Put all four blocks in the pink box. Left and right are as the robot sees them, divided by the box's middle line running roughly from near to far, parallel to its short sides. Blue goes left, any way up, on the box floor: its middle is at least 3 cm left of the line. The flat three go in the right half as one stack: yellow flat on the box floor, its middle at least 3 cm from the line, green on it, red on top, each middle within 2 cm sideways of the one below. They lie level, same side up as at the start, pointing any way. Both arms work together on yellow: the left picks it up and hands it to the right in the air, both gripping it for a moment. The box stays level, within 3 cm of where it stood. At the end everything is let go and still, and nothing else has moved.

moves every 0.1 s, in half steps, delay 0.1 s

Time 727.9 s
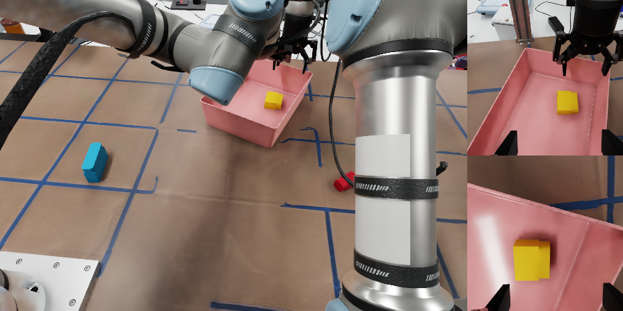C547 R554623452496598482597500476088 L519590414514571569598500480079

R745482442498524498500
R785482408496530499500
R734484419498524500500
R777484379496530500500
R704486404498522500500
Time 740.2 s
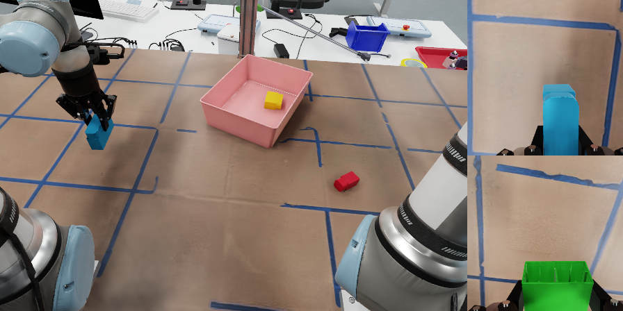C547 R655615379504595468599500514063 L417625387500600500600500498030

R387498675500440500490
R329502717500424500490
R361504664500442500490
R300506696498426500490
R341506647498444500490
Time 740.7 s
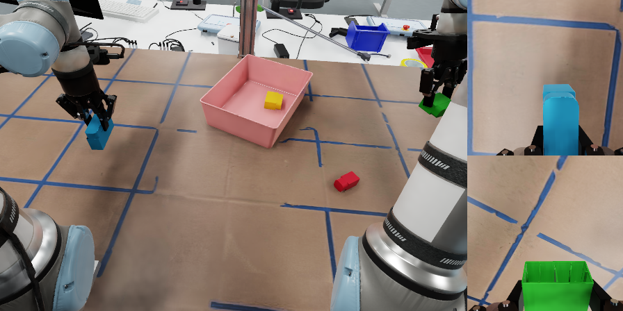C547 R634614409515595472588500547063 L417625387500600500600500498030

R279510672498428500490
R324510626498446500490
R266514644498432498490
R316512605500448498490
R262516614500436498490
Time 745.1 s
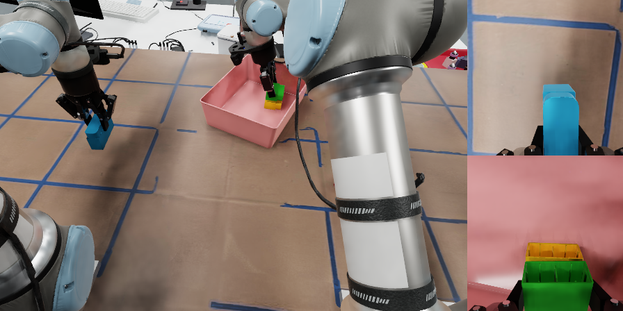C547 R538639450534594493519500598063 L417624387500600500600500498030

R500510500500500500520
R500508500500500500520
R500506500500500500520
R500504498500500500517
hold
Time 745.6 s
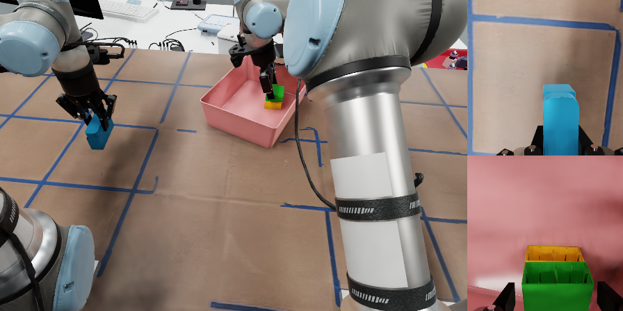C547 R538640450534594493519500598082 L417624387500600500600500498030

R500470500
R500436500
R522398485502508502500
R543364475505516505500
R543386475505514505500
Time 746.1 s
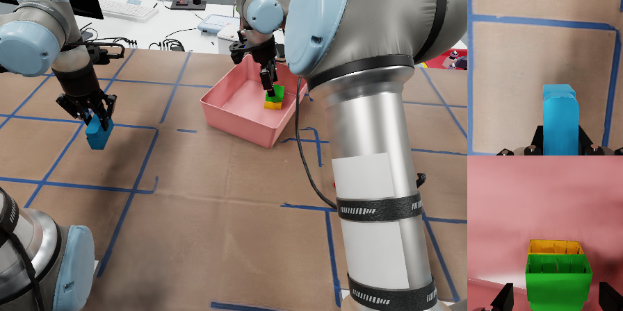C547 R539635449533594493520500598082 L417624387500600500600500498030

R536418477502512504500
R520450485502508502500
R511472493
R505484495
R502490498
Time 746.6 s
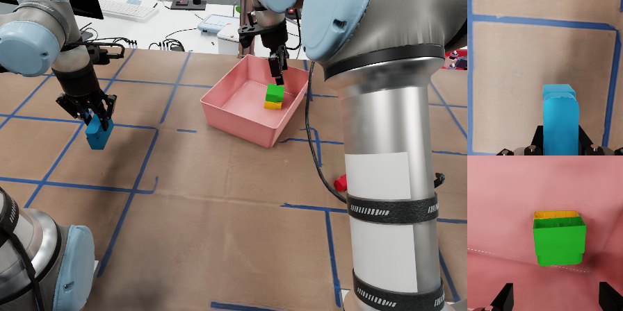C547 R543624446531595492526500597082 L417624387500600500600500498030

R502492500
R500496500
hold
hold
hold
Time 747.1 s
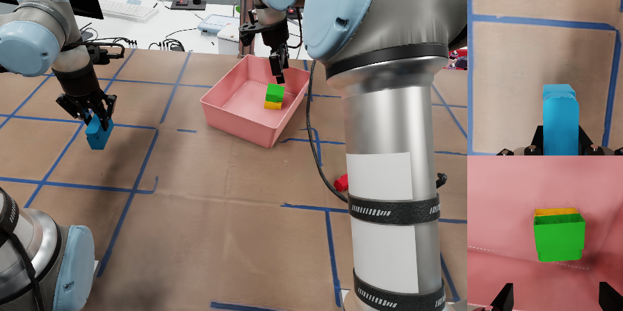C547 R544623446531595492526499596082 L417624387500600500600500498030

hold
R502502498
R513500490500504502500
R530500478502510504500
R548496462505516507500
R567496441507524509500
R583496421507530511500
R594498400510536513500
R602502377510542515500
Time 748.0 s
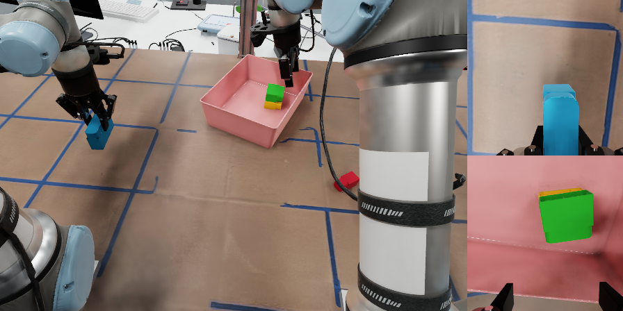C547 R553622438526596492537498593082 L417624387500600500600500498030

R605506356510546517500
R605512336512550517500
R599518321512552517500
R589526308512554517500
R578532297512554517500
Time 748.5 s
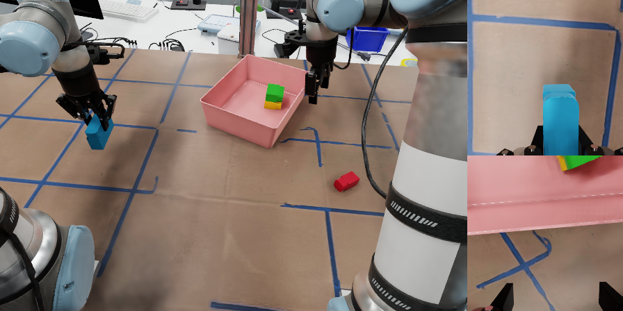C547 R568624415516598492559497581082 L417624387500600500600500498030

R563538293512554517500
R549542294512552517500
R536546302512548517500
R523546314512544515500
R513546331512540513500
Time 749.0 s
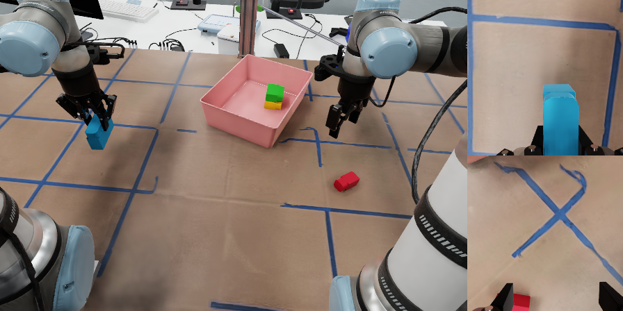C547 R577629388507600495577498564082 L417624387500600500600500498030

R504542354509534511500
R499536381507528509500
R497528414505520507500
R497520444502512504500
R498512468502508502500
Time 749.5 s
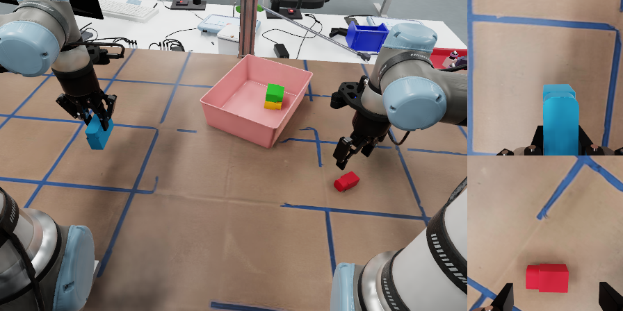C547 R578634367501600499587500550082 L417624387500600500600500498030

R498506484
R499504492
R500502496
hold
hold
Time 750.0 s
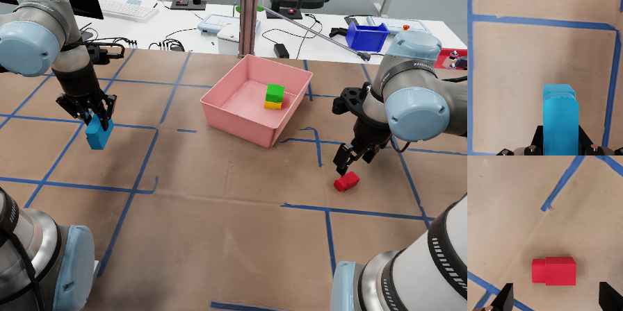C547 R577635364500600500588500547082 L417624387500600500600500498030

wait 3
L505498507
L520490530500504500490
L544478563500510500490
L577466601500518500490
L616456637500526500490
L659452662500532500490
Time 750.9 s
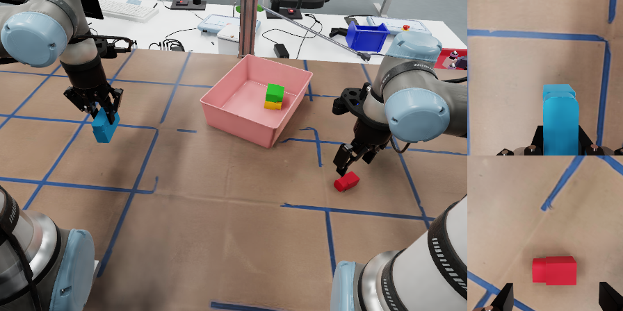C547 R577635364500600500588500547082 L423622396500600500600500493030

L703454676500538500490
L670466638500530500490
L700472633500534500490
L729478623500534500490
L687486594500528500490
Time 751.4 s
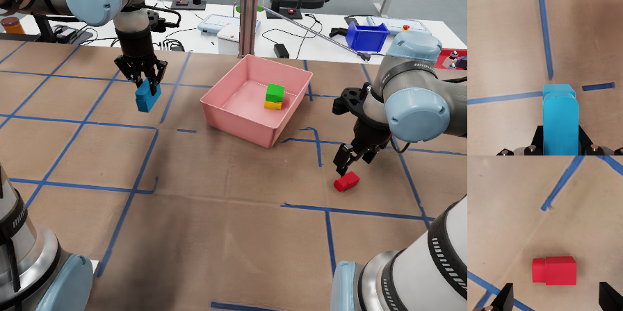C547 R577635364500600500588500547082 L447616417500600500597500478030

L718490586500530500490
L737498572500532500490
L755504559500532500490
L704504539500526500490
L694508524500524500490
